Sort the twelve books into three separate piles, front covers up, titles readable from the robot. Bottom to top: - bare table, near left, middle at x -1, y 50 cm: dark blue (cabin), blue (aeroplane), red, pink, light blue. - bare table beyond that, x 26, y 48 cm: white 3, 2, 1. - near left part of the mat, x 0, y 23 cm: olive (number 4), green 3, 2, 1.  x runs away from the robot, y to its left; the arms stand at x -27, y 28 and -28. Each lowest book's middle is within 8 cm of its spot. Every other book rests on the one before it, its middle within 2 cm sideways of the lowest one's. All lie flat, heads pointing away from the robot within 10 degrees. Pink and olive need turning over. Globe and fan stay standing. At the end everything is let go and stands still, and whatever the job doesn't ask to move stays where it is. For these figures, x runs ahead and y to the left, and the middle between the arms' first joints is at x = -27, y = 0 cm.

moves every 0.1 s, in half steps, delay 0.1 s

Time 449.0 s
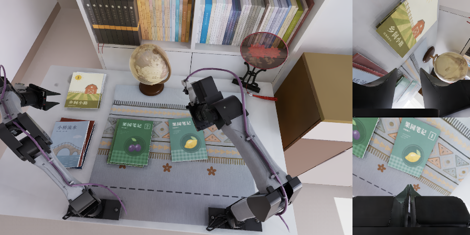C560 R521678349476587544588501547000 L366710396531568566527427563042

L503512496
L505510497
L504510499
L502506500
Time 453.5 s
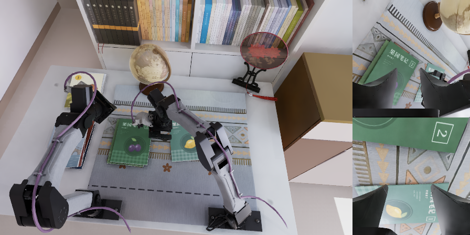C560 R487733364471596498494500600080 L435694372507568573573447542042

R501536484494494499500
R501534482494494499500
R500534486494494499500
R503538484494494499500
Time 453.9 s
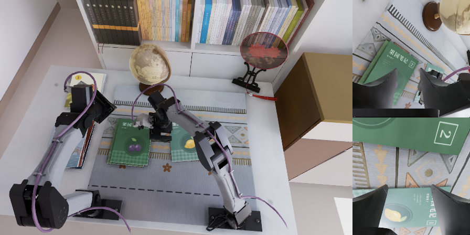C560 R487736364471596498493500600080 L435694372507568573573447542042

R503536484494494499500
R505536483494496497500
R505536485494496497500
R505532485494496497500
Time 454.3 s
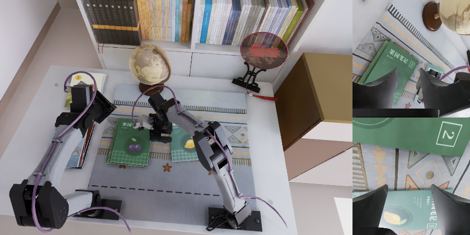C560 R487737364471596498493500600080 L435694372507568573573447542042

R505528485494496499500
R503524484494496499500
R503524484494496499500
R502522486494496499500
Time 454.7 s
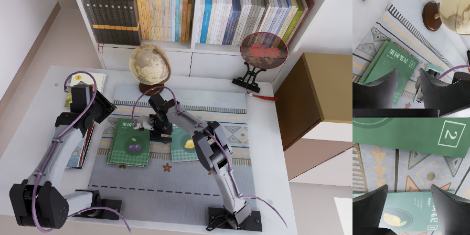C560 R487738364471596498493500600080 L435694372507568573573447542042

R502522486494496499500
R502518488496496499500
R501512492
R499506496
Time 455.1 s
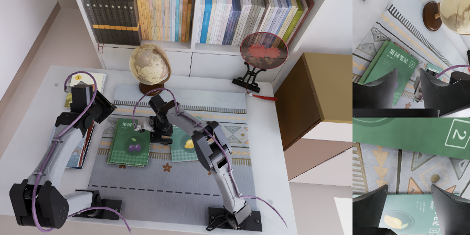C560 R488741362472596496491502600080 L435694372507568573573447542042

R499502496
R499502496
R503504496
R505500497
R514498498
R523496498
R536494500
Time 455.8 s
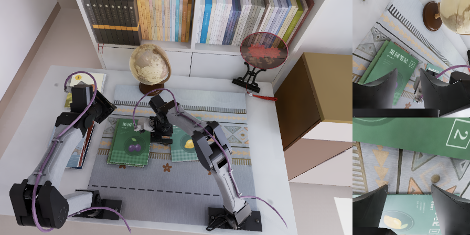C560 R488741362471596495490502599080 L435694372507568573573447542042

R551492500498504498500
R577490500499510496500
R595490501499516494500
R587488500501514494500
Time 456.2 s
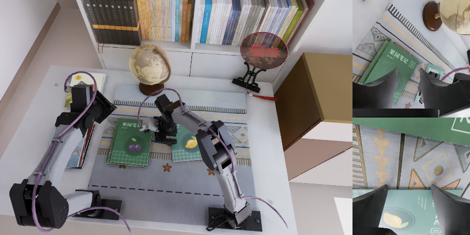C560 R495740362469595494491503600080 L435694372507568573573447542042

R591490503501516494500
R593490501503516494500
R587490500503514492500
R593494501504516490500
